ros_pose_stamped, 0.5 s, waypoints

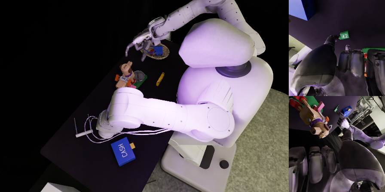R 495 -61 251, -14 67 -73, -98 -20 1, 84, tips -61 -47 201, -61 -149 200, -25 -77 96, -5 -81 91, 14 -87 80. L 385 237 49, -3 -10 -99, 53 -84 7, 43, tips -46 70 198, -44 121 198, -22 72 103, -2 75 100, 16 82 87. Camera 62 534 1045, 27 -43 -86, -85 -53 0
right_pose: {position: {x: 0.4954, y: -0.0607, z: 0.2512}, orientation: {x: -0.720, y: 0.587, z: 0.289, w: 0.232}}
right_gripper: {position: 0.0837}
right_thumb: {thumb_x: -0.0615, thumb_y: -0.0469, thumb_z: 0.2008}
right_index: {index_x: -0.0609, index_y: -0.1489, index_z: 0.2004}
right_middle: {middle_x: -0.0255, middle_y: -0.0766, middle_z: 0.0961}
right_ring: {ring_x: -0.0052, ring_y: -0.0813, ring_z: 0.0914}
right_little: {little_x: 0.0140, little_y: -0.0867, little_z: 0.0805}
left_pose: {position: {x: 0.3845, y: 0.2373, z: 0.0494}, orientation: {x: 0.959, y: 0.277, z: -0.030, w: 0.045}}
left_gripper: {position: 0.0427}
left_thumb: {thumb_x: -0.0459, thumb_y: 0.0695, thumb_z: 0.1985}
left_index: {index_x: -0.0444, index_y: 0.1205, index_z: 0.1976}
left_middle: {middle_x: -0.0219, middle_y: 0.0718, middle_z: 0.1029}
left_ring: {ring_x: -0.0020, ring_y: 0.0751, ring_z: 0.1000}
left_little: {little_x: 0.0160, little_y: 0.0824, little_z: 0.0875}

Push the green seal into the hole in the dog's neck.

right_pose: {position: {x: 0.5279, y: -0.0629, z: 0.1265}, orientation: {x: -0.646, y: 0.621, z: 0.339, w: 0.286}}
right_gripper: {position: 0.0824}
right_thumb: {thumb_x: -0.0618, thumb_y: -0.0462, thumb_z: 0.2007}
right_index: {index_x: -0.0607, index_y: -0.1484, index_z: 0.2005}
right_middle: {middle_x: -0.0256, middle_y: -0.0767, middle_z: 0.0960}
right_ring: {ring_x: -0.0052, ring_y: -0.0812, ring_z: 0.0915}
left_pose: {position: {x: 0.3864, y: 0.2338, z: 0.0497}, orientation: {x: 0.995, y: 0.095, z: 0.030, w: 0.000}}
left_gripper: {position: 0.0453}
left_index: {index_x: -0.0444, index_y: 0.1204, index_z: 0.1976}
